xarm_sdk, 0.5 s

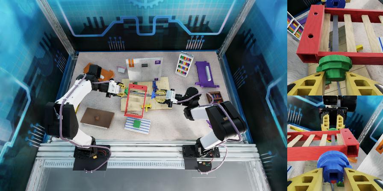R 261 -60 187, 18 98 1, 90 -17 41, 21. L 295 122 183, 4 -88 -47, -91 16 -37, 21. Camera -152 -7 942, 48 2 -88, 0 -100 -2
right.set_servo_cartesian([261.0, -60.1, 187.0, 88.6, -65.8, 170.8])
right.set_gripper_position(192)
left.set_servo_cartesian([295.1, 122.2, 183.5, -141.5, -53.1, -132.1])
left.set_gripper_position(194)

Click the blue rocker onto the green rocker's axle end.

right.set_servo_cartesian([264.4, -59.0, 183.1, 90.1, -67.0, 169.4])
right.set_gripper_position(0)
left.set_servo_cartesian([295.2, 122.1, 183.7, -141.4, -53.1, -132.2])
left.set_gripper_position(0)
